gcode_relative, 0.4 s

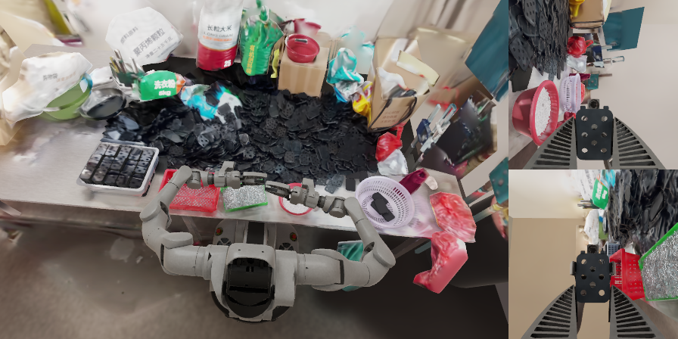R 443 -51 211, 24 97 0, 0 0 -100, 50. L 482 -25 211, 7 -100 0, 0 0 100, 54. Camera -196 -19 1346, 54 3 -84, 7 -100 1

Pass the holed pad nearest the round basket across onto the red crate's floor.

T1 G91 G1 X0.6 Y-0.1 Z-1.6 A-0.3 B0.2 C-0.1 S68.4
T2 G91 G1 X-0.4 Y-0.2 Z-0.4 A0.0 B0.0 C0.0 S50.1
